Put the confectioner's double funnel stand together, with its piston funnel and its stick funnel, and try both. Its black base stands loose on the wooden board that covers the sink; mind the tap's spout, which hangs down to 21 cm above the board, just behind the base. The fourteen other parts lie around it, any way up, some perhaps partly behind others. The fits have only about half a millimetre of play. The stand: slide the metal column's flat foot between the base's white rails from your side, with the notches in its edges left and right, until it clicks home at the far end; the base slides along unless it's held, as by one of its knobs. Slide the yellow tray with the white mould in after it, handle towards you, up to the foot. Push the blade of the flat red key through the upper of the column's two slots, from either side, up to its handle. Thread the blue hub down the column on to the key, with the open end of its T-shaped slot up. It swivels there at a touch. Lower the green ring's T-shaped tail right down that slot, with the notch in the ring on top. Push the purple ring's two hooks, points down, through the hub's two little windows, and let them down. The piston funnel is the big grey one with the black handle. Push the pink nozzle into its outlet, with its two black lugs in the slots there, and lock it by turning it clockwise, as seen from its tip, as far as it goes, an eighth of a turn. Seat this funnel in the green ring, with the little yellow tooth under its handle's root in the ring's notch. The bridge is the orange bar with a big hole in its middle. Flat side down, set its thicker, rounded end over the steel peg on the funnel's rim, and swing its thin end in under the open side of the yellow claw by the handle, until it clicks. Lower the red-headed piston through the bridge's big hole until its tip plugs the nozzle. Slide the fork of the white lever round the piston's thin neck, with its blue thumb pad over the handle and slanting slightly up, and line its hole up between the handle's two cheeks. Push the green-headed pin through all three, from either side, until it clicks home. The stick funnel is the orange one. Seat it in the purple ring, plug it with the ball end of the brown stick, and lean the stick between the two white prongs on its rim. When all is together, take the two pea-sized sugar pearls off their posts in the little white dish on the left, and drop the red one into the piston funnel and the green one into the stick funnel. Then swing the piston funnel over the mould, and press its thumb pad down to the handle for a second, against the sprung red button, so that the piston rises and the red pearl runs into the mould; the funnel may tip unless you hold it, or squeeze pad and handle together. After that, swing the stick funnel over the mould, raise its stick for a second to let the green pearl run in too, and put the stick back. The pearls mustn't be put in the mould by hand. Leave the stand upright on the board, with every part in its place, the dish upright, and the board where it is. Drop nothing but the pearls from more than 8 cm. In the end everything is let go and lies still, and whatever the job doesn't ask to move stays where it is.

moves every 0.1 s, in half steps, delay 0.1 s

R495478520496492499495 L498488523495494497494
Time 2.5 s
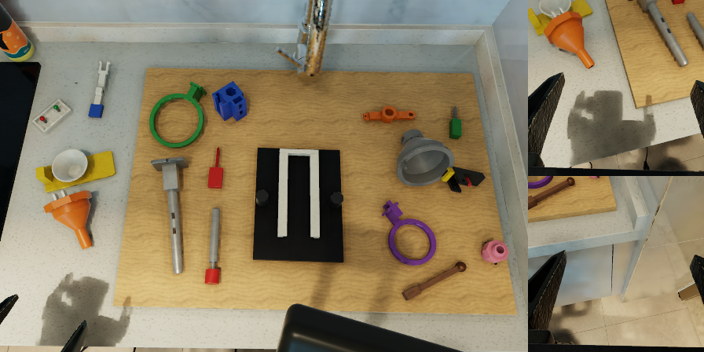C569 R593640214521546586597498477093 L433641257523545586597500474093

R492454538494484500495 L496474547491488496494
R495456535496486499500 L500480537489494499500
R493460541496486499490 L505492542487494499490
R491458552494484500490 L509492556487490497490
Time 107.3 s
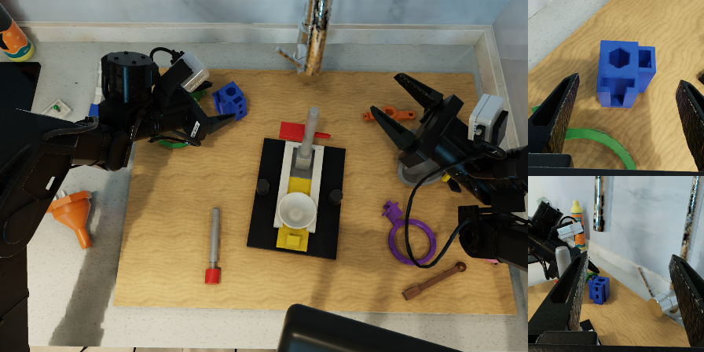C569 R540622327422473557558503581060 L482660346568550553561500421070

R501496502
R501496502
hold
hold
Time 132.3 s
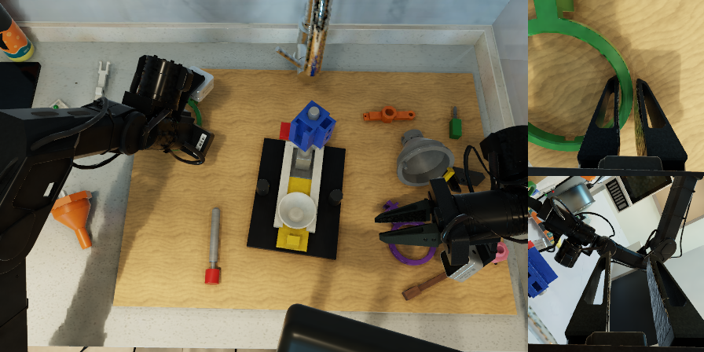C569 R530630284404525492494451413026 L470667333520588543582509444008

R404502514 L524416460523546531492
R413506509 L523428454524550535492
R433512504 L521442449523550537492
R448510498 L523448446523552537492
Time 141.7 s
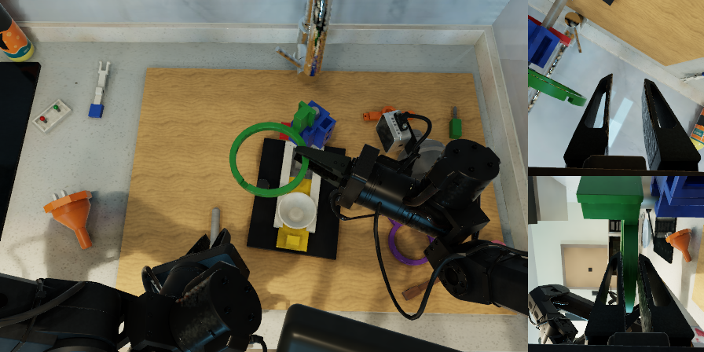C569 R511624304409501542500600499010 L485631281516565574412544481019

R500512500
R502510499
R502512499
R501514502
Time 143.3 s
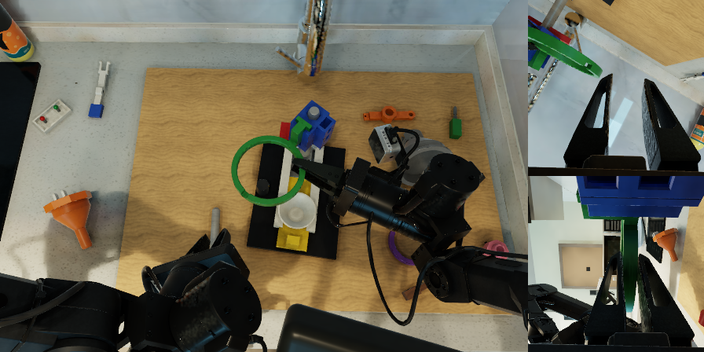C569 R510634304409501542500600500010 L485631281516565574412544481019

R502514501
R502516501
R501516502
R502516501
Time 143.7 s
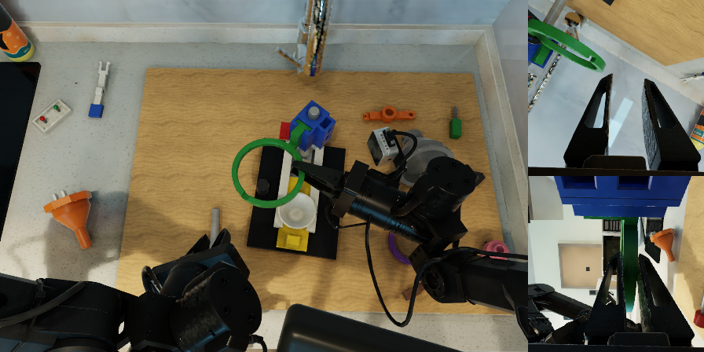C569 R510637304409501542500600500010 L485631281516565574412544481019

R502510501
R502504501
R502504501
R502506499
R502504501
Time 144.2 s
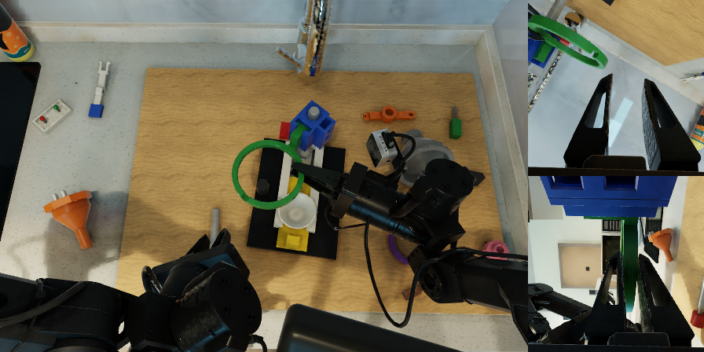C569 R510637304409500542500600500010 L485631281516565574412544481019

R501504502
hold
hold
R500504500
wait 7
R500502500500498500518
R500502500500498500518
R500500500500500500514
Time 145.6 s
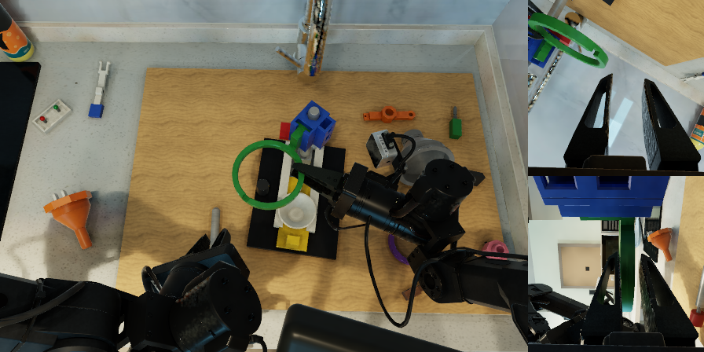C569 R511639304409502542501600498026 L485631281516565574412544481019

R500488500
R498488499
R498490499
R499492498
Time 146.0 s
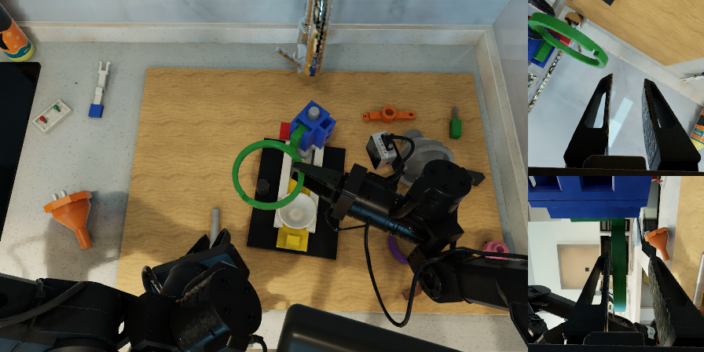C569 R511639304409502542501600498027 L485631281516565574412544481019

R500494500
hold
hold
hold
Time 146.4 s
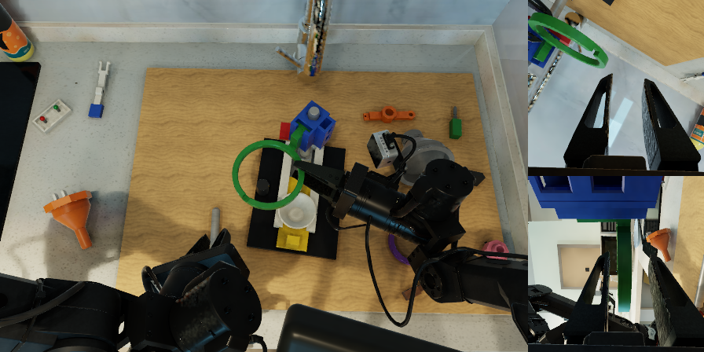C569 R511638305409501542501600499027 L485631281516565574412544481019

R516498491
R533494485
R558498476503500497500
R573504470507500494500
R588524464519502472500
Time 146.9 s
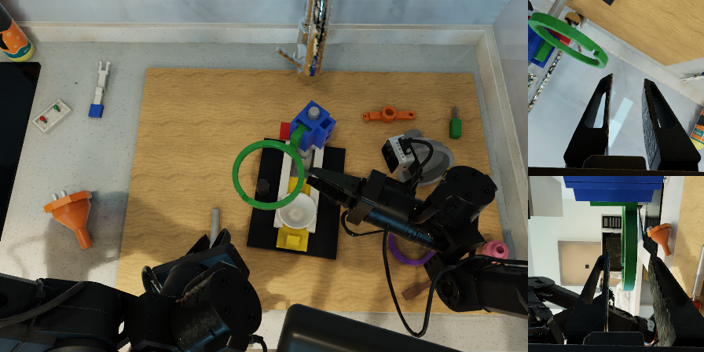C569 R520637300409501541502600502027 L485631281516565574412544481019

R595536462531504452500
R590538465530504444500
R581540472532504444500
R572542474532504444506
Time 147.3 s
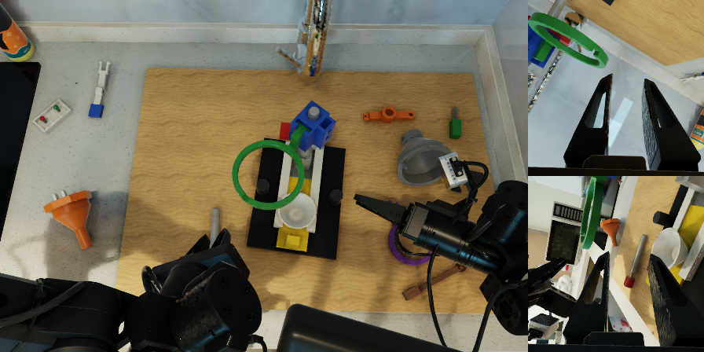C569 R539645293416526547543584532028 L485631281516565574412544481019

R568544475532502444506
R562542477533502445505
R561542481535504445500
R557546482535502445500
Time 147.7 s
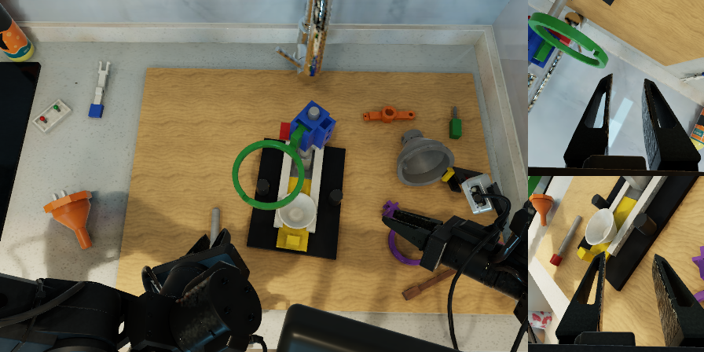C569 R549653290429542556569554548034 L485631281516565574412544481019

R554550485533502445500
R542550493530502450500
R528548496529500455500
R512546507520500468500
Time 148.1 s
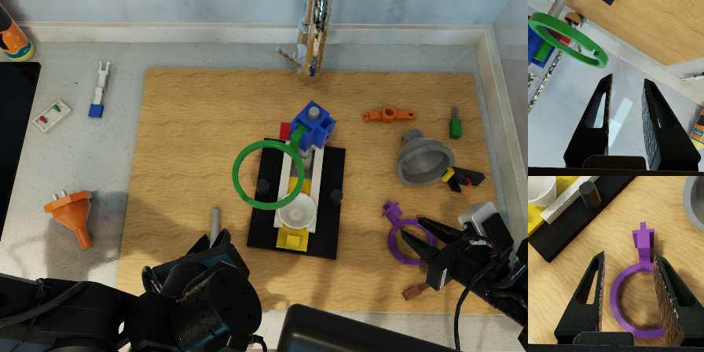C569 R559661290447549569582511556034 L485631281516565574412544481019

R498540517511502480500
R495522514506500490500
R495508504
R499500502
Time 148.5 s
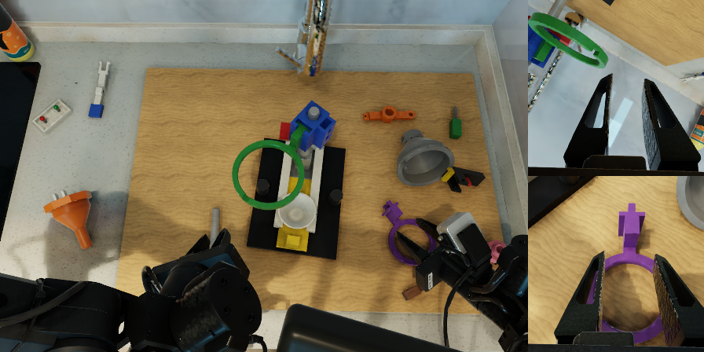C569 R559667291451551571583501556034 L485631281516565574412544481019

R501498504
hold
hold
hold
hold
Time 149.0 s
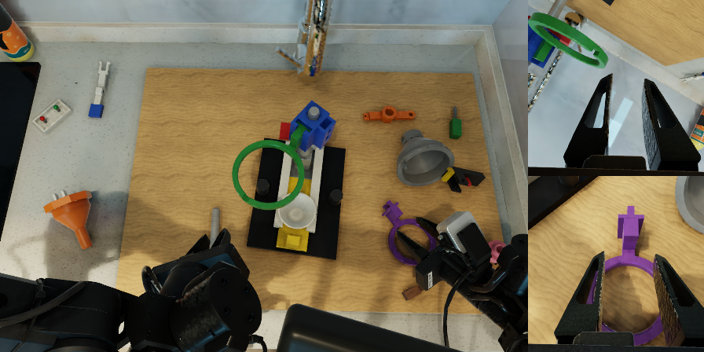C569 R558666292451551571583501556034 L485631281516565574412544481019

R494510510
R489516520501502502500
R488518518
R490514515
R492508515
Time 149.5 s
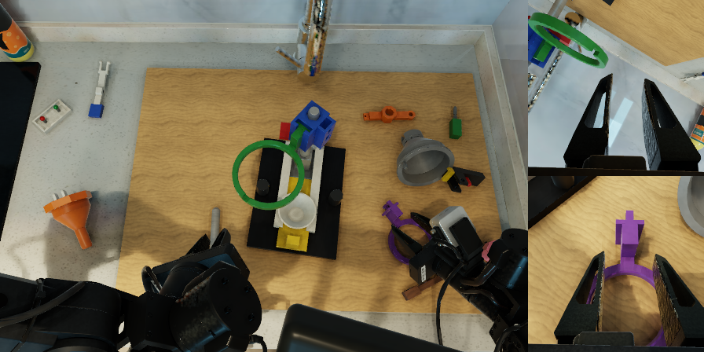C569 R557669295451550572583500556034 L485631281516565574412544481019

R491508513
R492508508
R492510508
R492510508
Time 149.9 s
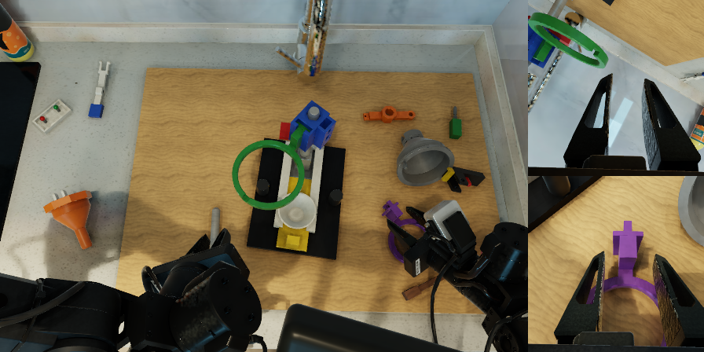C569 R555670298452549572583500556034 L485631281516565574412544481019

R492510508
R495508504498500501466
R496504501498500501466
R498502501498500501480
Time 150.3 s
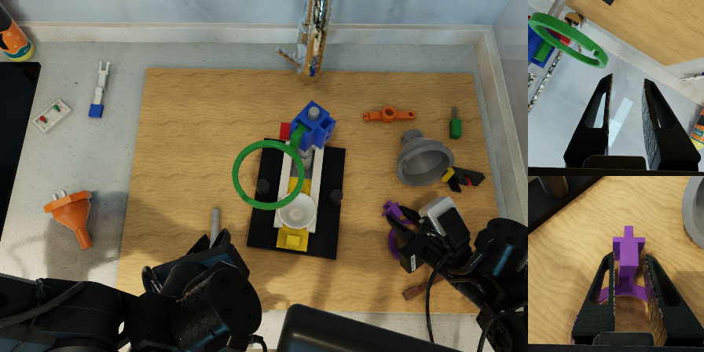C569 R555670299451550572583500556012 L485631281516565574412544481019

R499502498498500501489
R499502498498500501489
R499504498498500501489
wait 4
R500482500
R500462500
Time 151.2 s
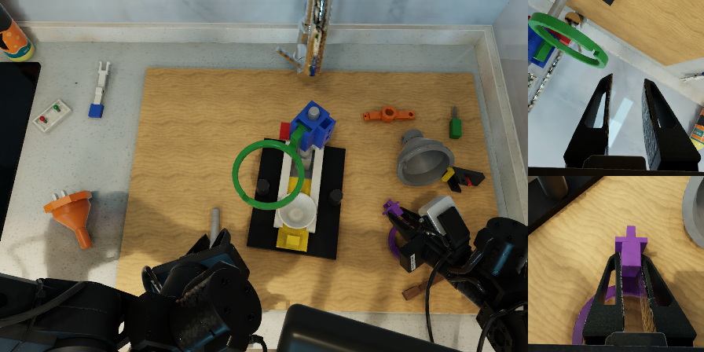C569 R555670298451552570583502556012 L485631281516565574412544481019

R492428502502496499490
R486400510508492500490
R467384517510484499490
R451384519508478500490
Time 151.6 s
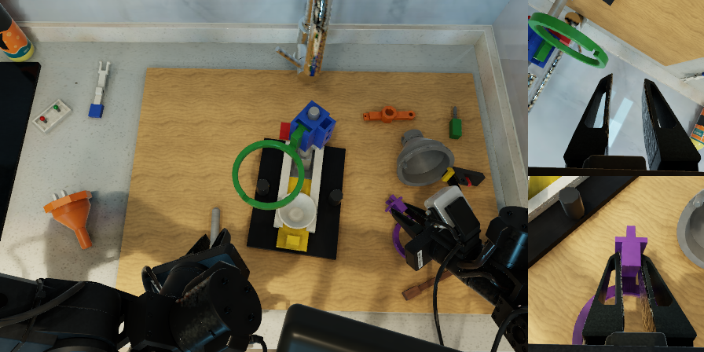C569 R552657298448552568580501560012 L485631281516565574412544481019

R436388524506474500490
R433392529506474500490
R439418533506480500490
R453442532506488500490
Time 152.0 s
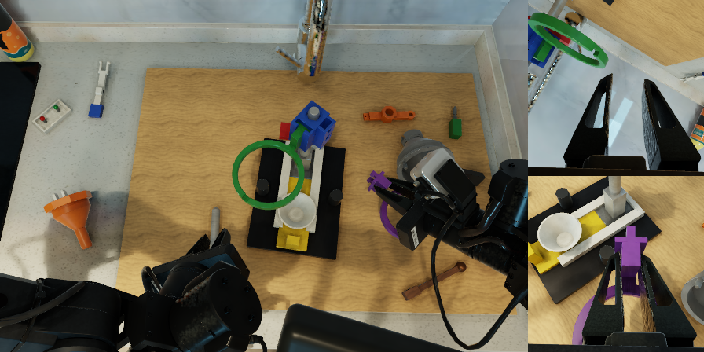C569 R538637303437551558568500574012 L485631281516565574412544481019

R463466525504492501490
R474480518502494499490
R478484518
R481486520
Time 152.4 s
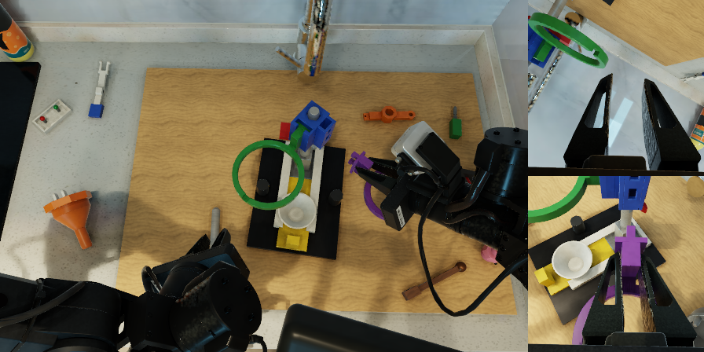C569 R533635306435552556565500576012 L485631281516565574412544481019

R482488517504498501490
R485488514
R491490511
R491492511
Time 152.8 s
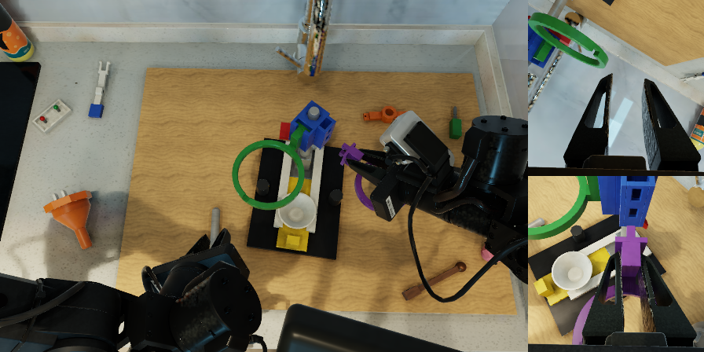C569 R531634308434551555564500577012 L485631281516565574412544481019

R491494511
R491494511
R491492511501500502490
R494492508
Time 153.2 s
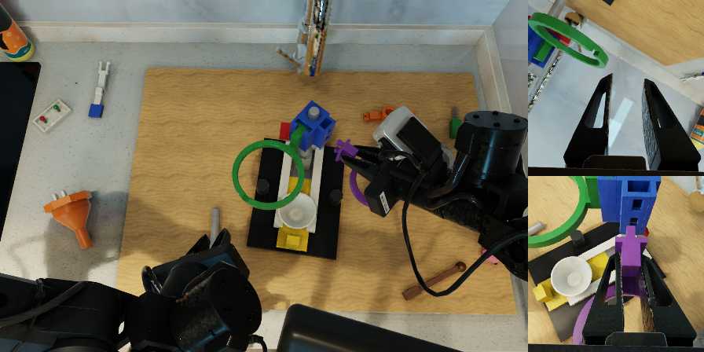C569 R529634309434551555564500577012 L485631281516565574412544481019

R498492507
R499492504
R499494504
R499494502
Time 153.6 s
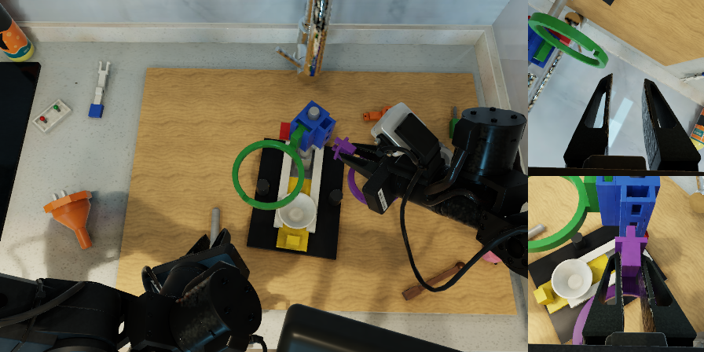C569 R528634310434551555564500577012 L485631281516565574412544481019

R499494502
R499494502
R501496502
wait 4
R504500505504500501490
R509500510506500500490
R511502509506500500490
R503504503
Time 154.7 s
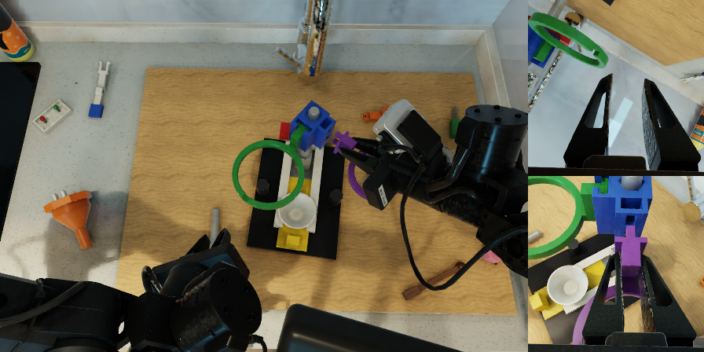C569 R529632312434548558565498576012 L485631281516565574412544481019

R493502498498500501490
R493504498
R495504497
hold
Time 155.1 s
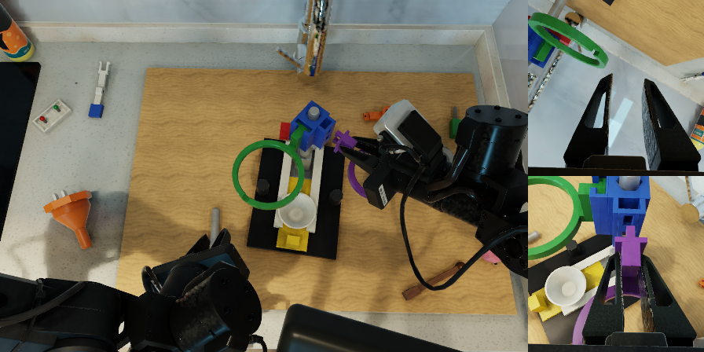C569 R529633312433548557564498576012 L485631281516565574412544481019

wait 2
R499500502500502500490
R497498505
R494502502
R496506499
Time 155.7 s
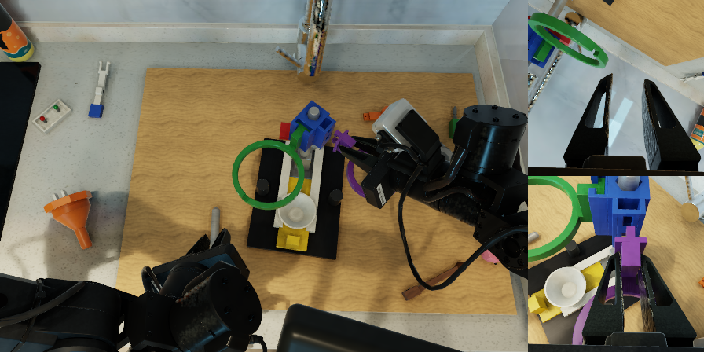C569 R528633312434548558565498576012 L485631281516565574412544481019

R492506502
R491504505
R489504505
R492500508
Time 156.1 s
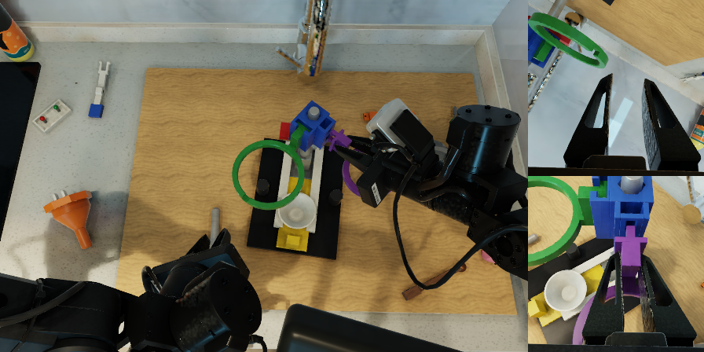C569 R527633313434548558565498576012 L485631281516565574412544481019

R490500509
R488500509
R489500507
R495500504
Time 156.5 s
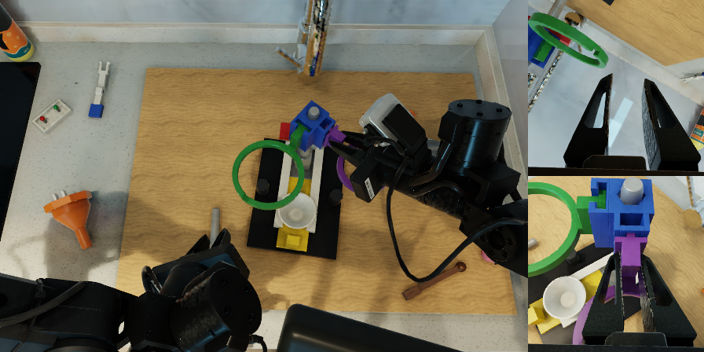C569 R525633314434548558565498576012 L485631281516565574412544481019

hold
hold
hold
R499504502499500498490
R499508502
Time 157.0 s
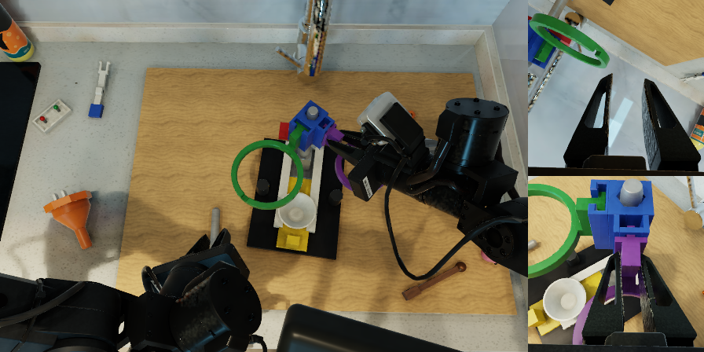C569 R525633314434548558565498576012 L485631281516565574412544481019

R499512502499500496490
R499512502
R499510502
R499506502
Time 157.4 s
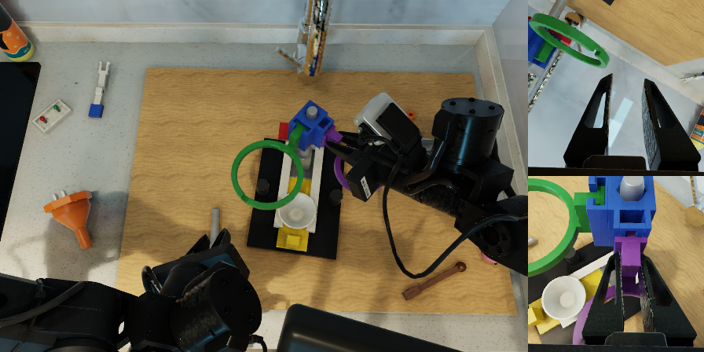C569 R525634315435550557565498576012 L485631281516565574412544481019

R499506502
R499506502
R499506502
R500500500
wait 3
R500502500500500500518
R500500500500500500518
R500500500500500500514
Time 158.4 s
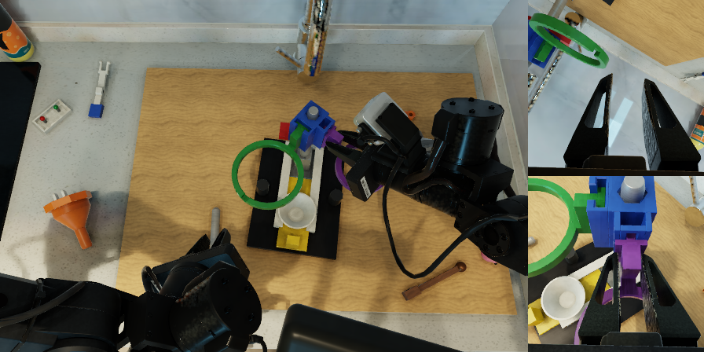C569 R524635315435550557565498576028 L485631281516565574412544481019

hold
hold
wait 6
R514492490 L508496498491496484500
R528482480 L517492495485494467500
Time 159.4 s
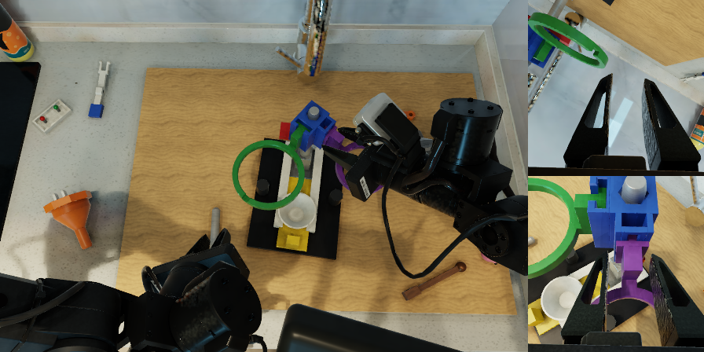C569 R525634314435550557565498576029 L486632280518566573414547479019

R544468465 L523482494478492450507
R554462456 L525478491474490441507
R576466446504510491500 L523476492471490439508
R595472439505516480500 L525476491471490439505
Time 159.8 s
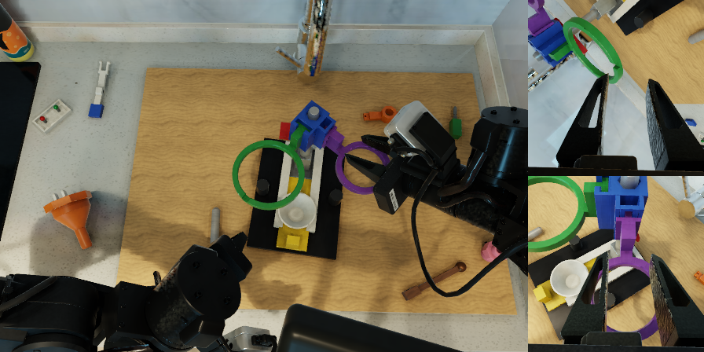C569 R535627307437550559566495575029 L493628277541568561439570463027

R609498443506526467500 L525476493473488439506
R614518454507536459500 L525478493473488439500
R605552475508540454500 L521480492475490447506
R597572492507542450500 L519482493477492452500
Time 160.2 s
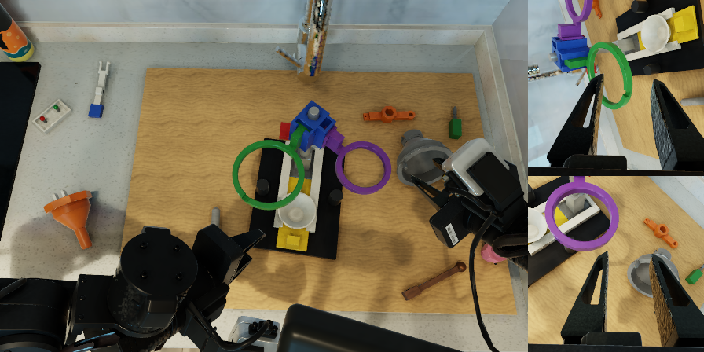C569 R560630300475558577578465552029 L500623275566555551479579442035

R583590517504538455505 L515488494483494461500
R570596535506532461505 L510494497488494472500
R552588552505524472500 L503502497492498488500
R537578558501516481500
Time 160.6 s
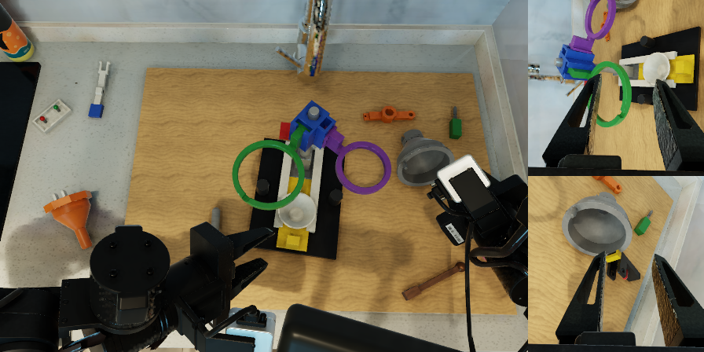C569 R572645306504558582576445535033 L502621274573547549494576436036

R521554554501508489500
R513536546
R505516528
R503504512
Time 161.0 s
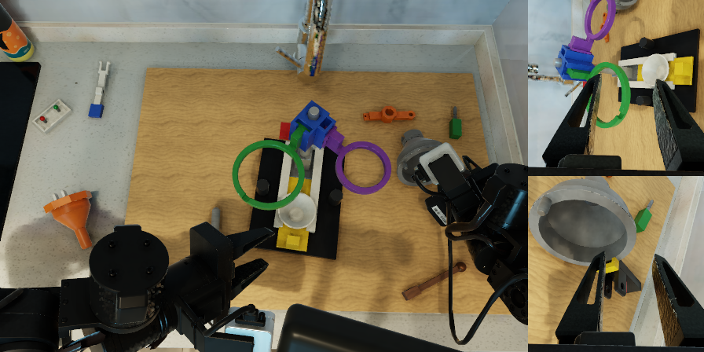C569 R575654314510557581574442533033 L501622274573548549494576435036

hold
hold
hold
R504504514
R504508524502500501500
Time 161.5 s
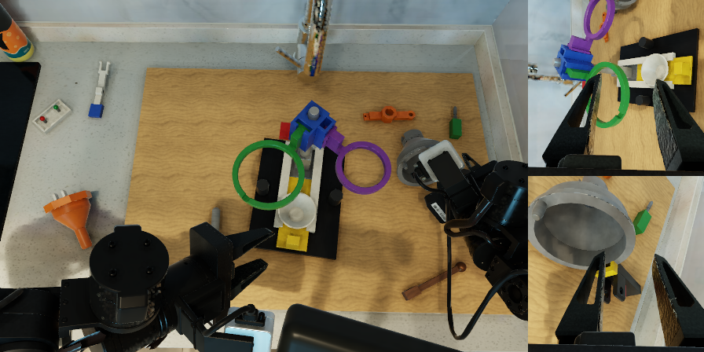C569 R575653316509556582575441532033 L501622274573548549494576435036

R506512523
R505518517
R504514514
R503514512
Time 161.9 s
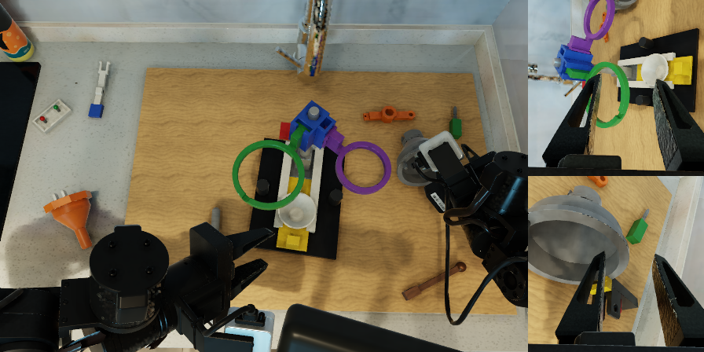C569 R576655319509556583575441531033 L501622274573548549494576435036

R502510508
R503510510
R503510510
R503512510
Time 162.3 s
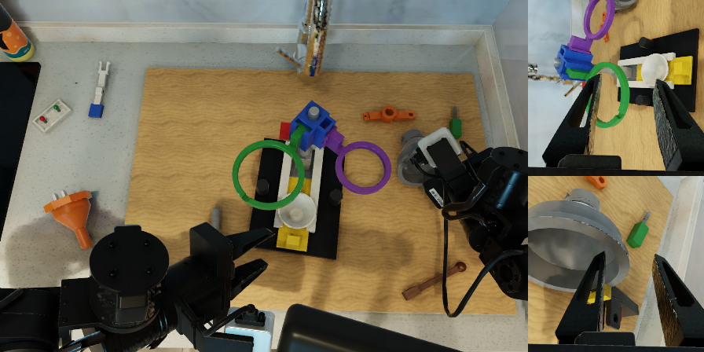C569 R576656322509556583575441531033 L501622274573548549494576435036

R502510506500500500467
R501506502500500500467
R502504499500500500481
R502502499500500500493
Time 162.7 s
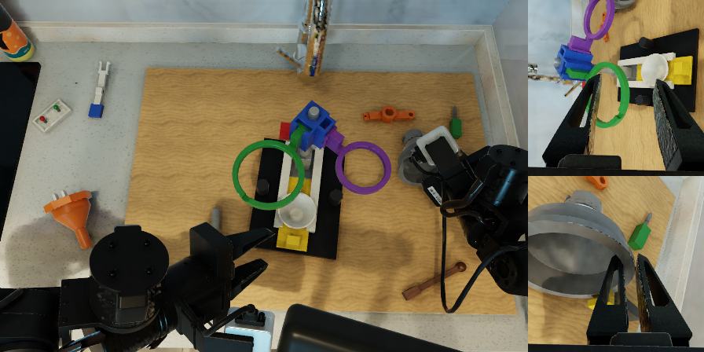C569 R576657322509556583575441531008 L501622274573548549494576435036

R502502499500500500493
R500502500500500500493
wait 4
R498478499 L525498493
R498456499 L550496486
R493432498496510518493 L582500480
R490412503499522535493 L599508477
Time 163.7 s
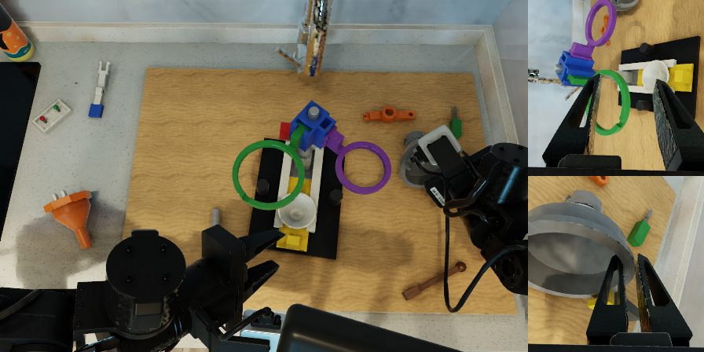C569 R576654321509560580578446531008 L508621273573547550495576435036

R487414499498528546493 L596516480
R483432492494530554493 L589520484
R481450484490530555493 L565522497
R481456482490530555493 L551520505
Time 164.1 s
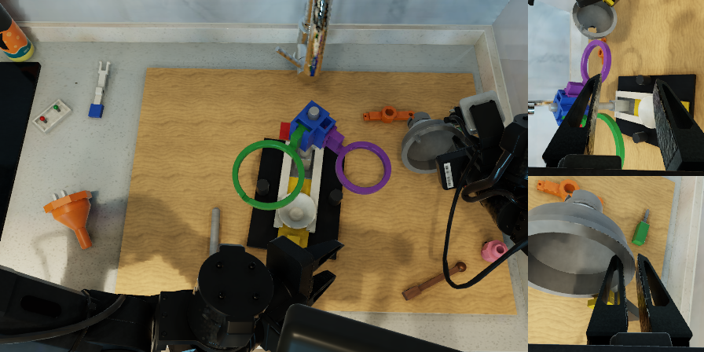C569 R573642319504566575597481512008 L524623271573547549494576435036

R480460479490532555493 L528514503
R481462476491532556493 L511506503
R480470472491530556493 L504502501
R483476467489532553493
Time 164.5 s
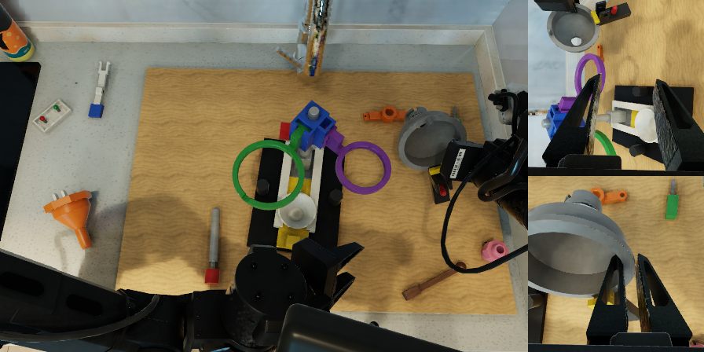C569 R569637314491572569595527484008 L527625271573548549494576435036

R484482465489532553493
R484484463490532555493
R482490457490532555493
R480490458490532555493
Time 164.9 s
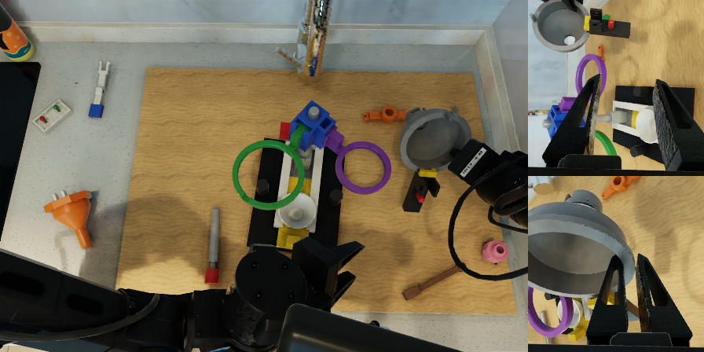C569 R565635308481572567574556462008 L528624271573548549494576435036

R475492453490530555493
R472494452490530555493
R473498445490530555493
R472500443490530555493
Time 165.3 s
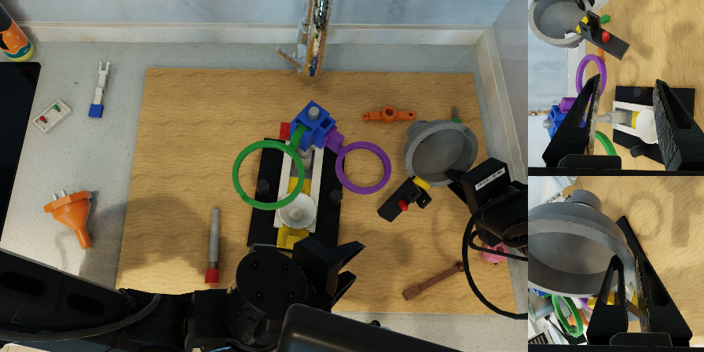C569 R561634299469567568535574443008 L528624271573548549494576435036

R474506441490530555493
R473508439491530556493
R471512433488532555493
R471514431488532555493
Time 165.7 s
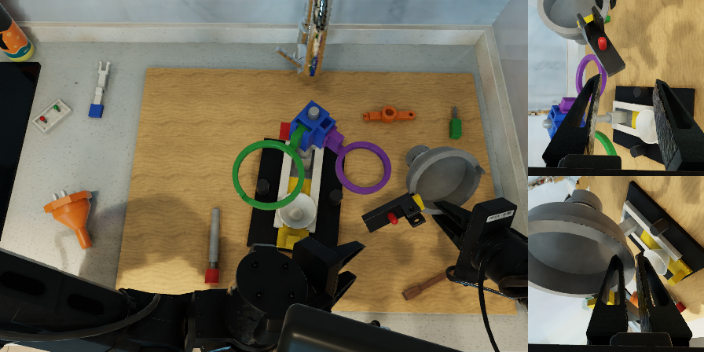C569 R556636288460558571487574434008 L528624271573548549494576435036

R471516433491528550493
R474518437493524543493
R479518446494518533493
R482516457494512524493
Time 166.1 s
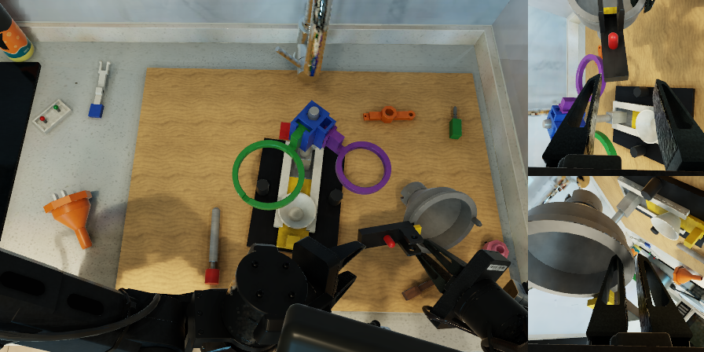C569 R551639276458549576453560435008 L528624271573548549494576435036

R489510476497506513493
R495502491
hold
R498496501
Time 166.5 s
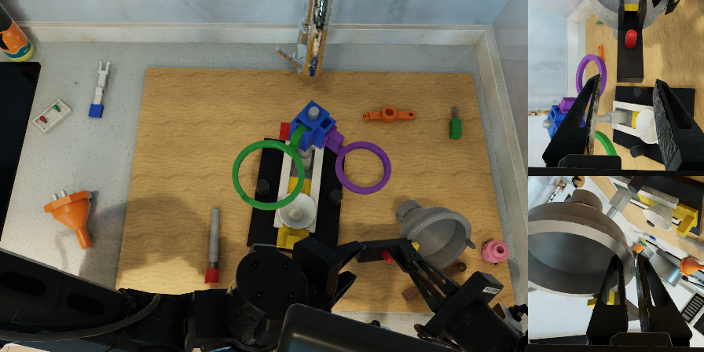C569 R550641273457548577448556436008 L528624271573548549494576435036

R498496501
R498496501
hold
hold
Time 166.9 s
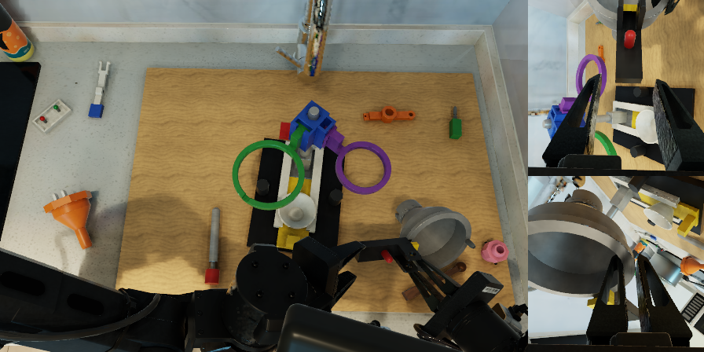C569 R550641273457547577448556436008 L528624271573548549494576435036

hold
L508510506
L515516510
L515520510502500501500
L515518508
L512514507
